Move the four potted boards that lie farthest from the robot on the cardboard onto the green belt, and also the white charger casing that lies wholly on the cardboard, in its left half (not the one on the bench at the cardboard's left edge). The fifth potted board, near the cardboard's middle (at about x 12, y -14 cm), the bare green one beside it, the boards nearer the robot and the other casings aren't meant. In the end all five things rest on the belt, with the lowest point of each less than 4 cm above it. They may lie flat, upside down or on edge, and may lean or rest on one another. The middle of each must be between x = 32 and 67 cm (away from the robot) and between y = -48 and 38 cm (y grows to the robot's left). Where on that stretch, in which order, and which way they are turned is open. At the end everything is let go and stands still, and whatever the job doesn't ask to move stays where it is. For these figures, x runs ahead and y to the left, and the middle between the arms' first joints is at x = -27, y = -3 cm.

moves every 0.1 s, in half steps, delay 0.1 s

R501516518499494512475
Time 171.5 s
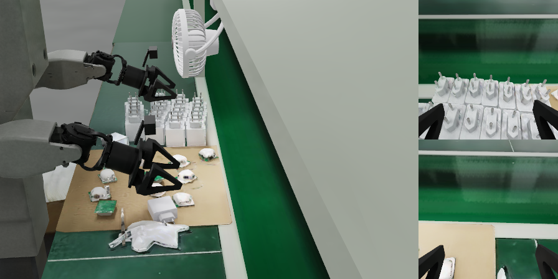C527 R483640485592538508509499400089e325625477 L475639605592537507508500400089e317625588

R503534536498486524475
R508546557495480534486
R514548557491478537500
R513552561489476539500
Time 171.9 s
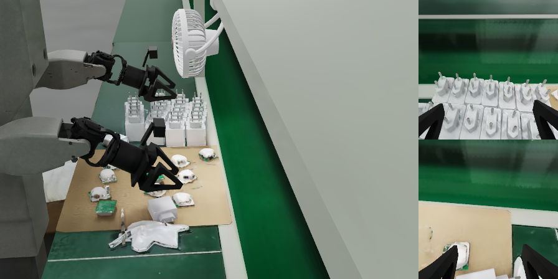C527 R482647493582555515518500402063e330627474 L475639605592537507508500400089e317625588

R514550559489476537500
R514544551489480533500
R513540545488482531500
R508528523490488521500e641460276
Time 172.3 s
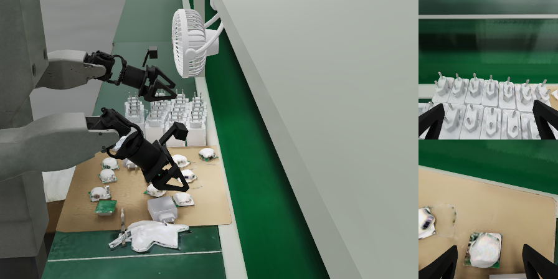C527 R484656505566572523532501405063e344630465 L475639605592537507508500400089e317625588

R502526502489490519500e616460312
R499528492487492517500e593464353
R497522488489494513500e570470391
R499516484491496509500e547478429
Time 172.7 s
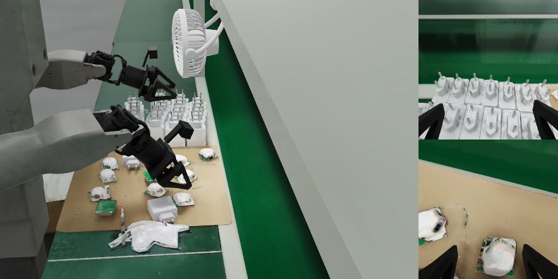C527 R484658509560576524535502406063e355628447 L475639605592537507508500400089e317625588

R503508482494498504500
R507500490
hold
hold
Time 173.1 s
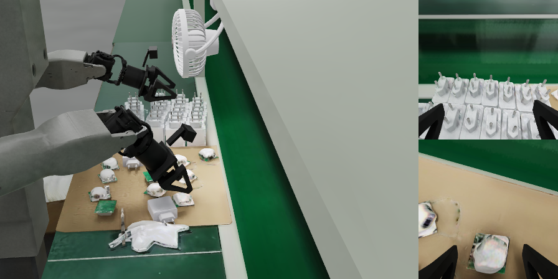C527 R485659507559578522536499407063e361625438 L475639605592537507508500400089e317625588

hold
R500522500495502514500
R500540500490506523500
R512540495488502531500
R534526478484504529500e641458436
R528530478484502527500e627454443
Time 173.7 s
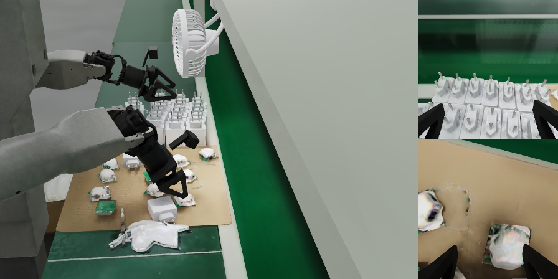C527 R483665510547586519534502406063e373622431 L475639605592537507508500400089e317625588

R519526485488500523500e605460458
R515514491493500514494e579464464
R519506487496502504494e556468470
R517504485496502500488
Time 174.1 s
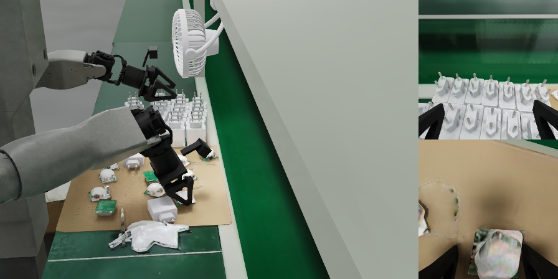C527 R484669509535592515534502406060e389616424 L475639605592537507508500400089e317625588

R507506486496502500488
R505506490496502500488e528474476
R503508492498502500488e536466469
R503508488498500502494
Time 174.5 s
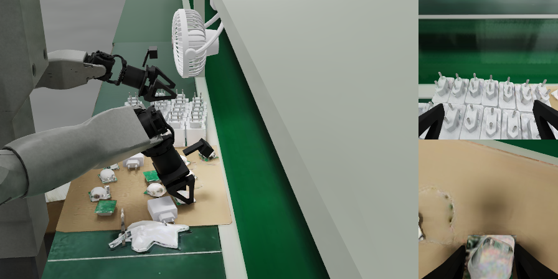C527 R486669509537592513533500406048e393613422 L475639605592537507508500400089e317625588

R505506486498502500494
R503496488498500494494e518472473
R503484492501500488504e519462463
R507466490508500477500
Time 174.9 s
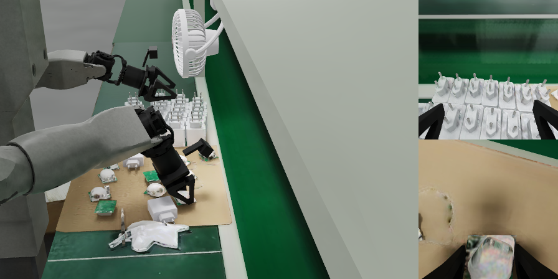C527 R486669508538591514534500406047e397608417 L475639605592537507508500400089e317625588

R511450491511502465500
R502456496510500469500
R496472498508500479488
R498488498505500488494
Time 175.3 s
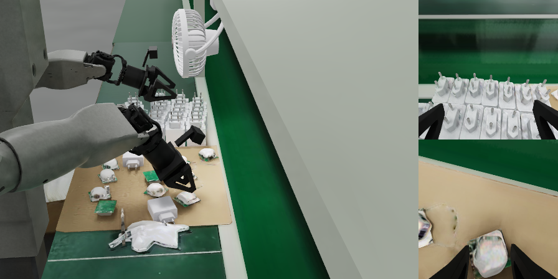C527 R488660508556581519533499406038e396602410 L475639605592537507508500400089e317625588

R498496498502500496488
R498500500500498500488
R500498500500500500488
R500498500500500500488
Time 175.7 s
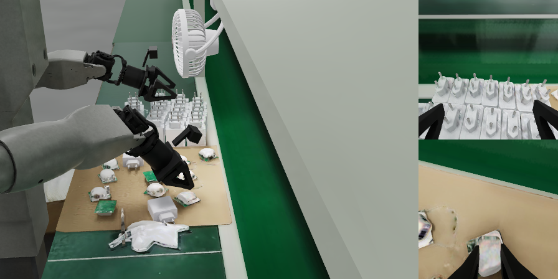C527 R488660507559579520533499406019e394602409 L475639605592537507508500400089e317625588

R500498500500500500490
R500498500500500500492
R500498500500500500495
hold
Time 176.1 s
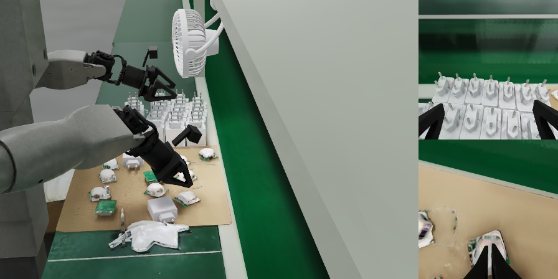C527 R487660507559579520533500406002e394601409 L475639605592537507508500400089e317625588

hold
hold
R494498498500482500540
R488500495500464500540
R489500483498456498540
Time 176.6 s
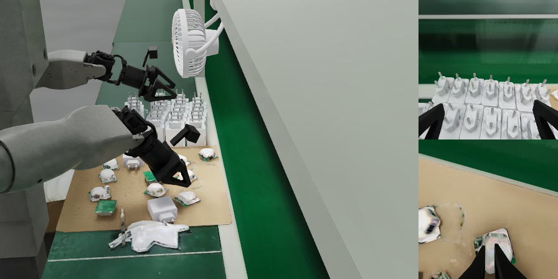C527 R485660509556579526541502409019e395600407 L475639605592537507508500400089e317625588

R500494476496458496537
R505492480496476498524
R509496485496494498511
R504500496
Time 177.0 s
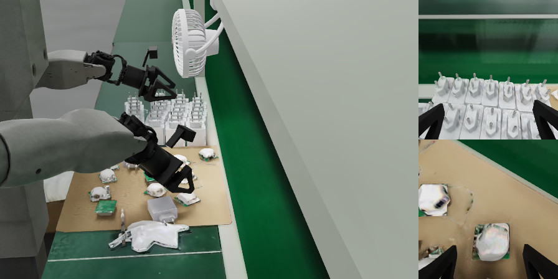C527 R484659506550578537561499421065e397590400 L475639605592537507508500400089e317625588

R498504502
R498502504
R500502502
hold
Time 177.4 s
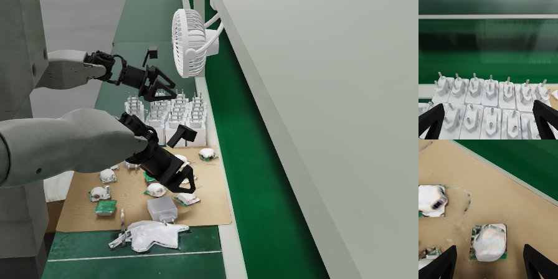C527 R485659506550578537561499421065e397591400 L475639605592537507508500400089e317625588

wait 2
R502520502495502510500
R502538502489504517500
R505542508484502523500
R513532515484500523500
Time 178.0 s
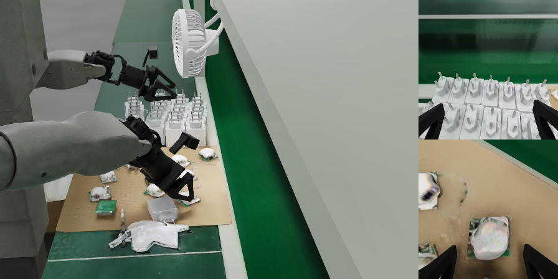C527 R484665506543585532560500420065e399593403 L475639605592537507508500400089e317625588

R517518513487500517500
R515512511491502511500e547496518
R508508507498500506494e542480501
R508508501500500502494e535474495
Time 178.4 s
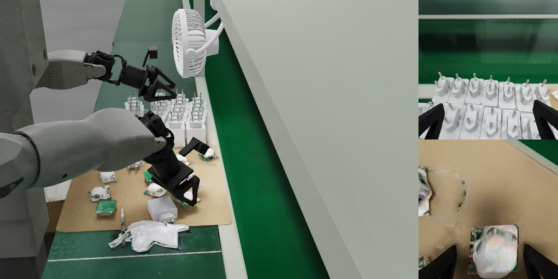C527 R485669508534591525560500420064e405597409 L475639605592537507508500400089e317625588

R509506493498502498488
R507506490498502498488
R505508488498502500488
R507508488496502500488e521478492
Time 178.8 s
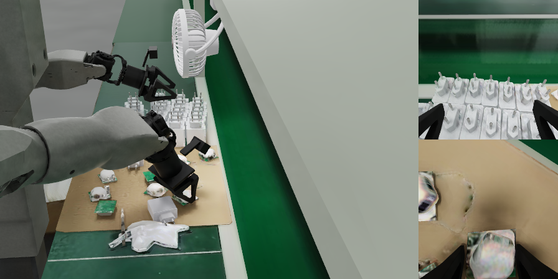C527 R485669510532591527560502420049e409594408 L475639605592537507508500400089e317625588

R507506486496502498488e525474490
R507508484496502498488
R507506486496502498494
R507506486496502500494
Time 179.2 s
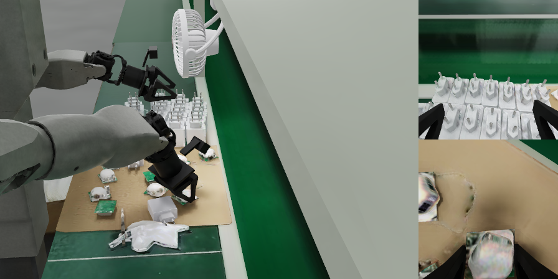C527 R485669510532591527560502420047e412591407 L475639605592537507508500400089e317625588

R507508486496502500494
R507506486496502498504
R507506486
R507508486
R505506486
R505506486
R507506486
R505508486
R505508486
R507506486
R505506486
R507496486498502494500
R509484487503502490500
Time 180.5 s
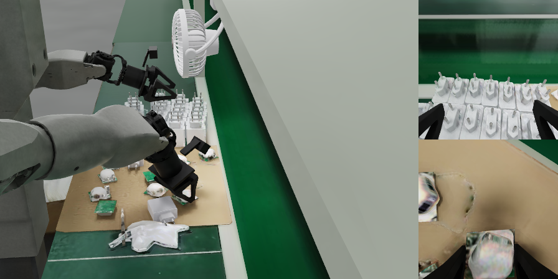C527 R485669510533591527560502420047e412591407 L475639605592537507508500400089e317625588

R509466489511500481500
R504452496518500473500
R502456496516500475500
R498468494513500483500
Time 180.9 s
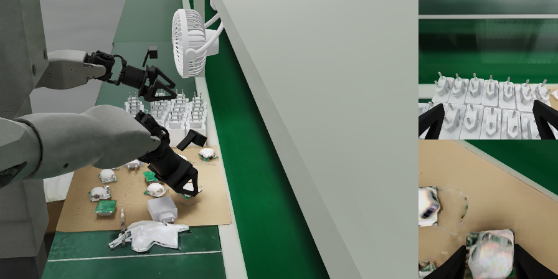C527 R487663509545583533559500420047e408588403 L475639605592537507508500400089e317625588

R500482496507500490500
R500492498
R502496498
R502496500
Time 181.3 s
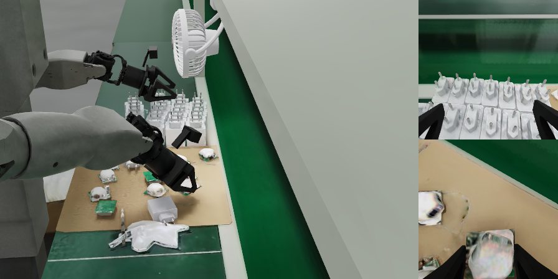C527 R487660508550579536559500420047e406585400 L475639605592537507508500400089e317625588

R502496500
R502496502
R502496502
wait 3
R533500490500496500500
R563500483500492500500
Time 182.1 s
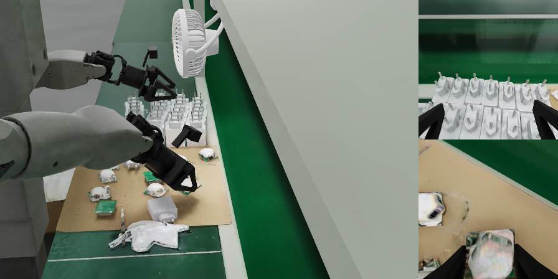C527 R487660508549579537560500420047e407585400 L475639605592537507508500400089e317625588

R607500468498488500500
R631494464498484498500
R639492462498482496500
R639494464498482498500e560500535
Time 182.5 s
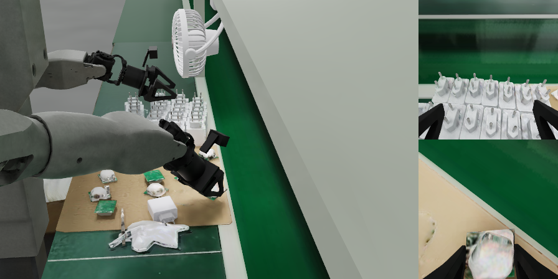C527 R505661504544578543569501427047e414584403 L475639605592537507508500400089e317625588

R617514469489484507500e565508547
R596532475481488515500
R557542492474494522500
R538536503472500524500
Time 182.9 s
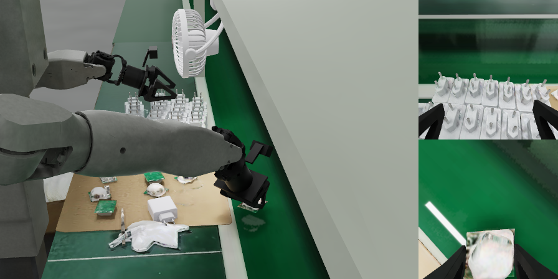C527 R525666496534585539576500435047e425584410 L475639605592537507508500400089e317625588

R519522511483500515500
R511512511
R502510500500500500520
R499512492500500500520e508484495
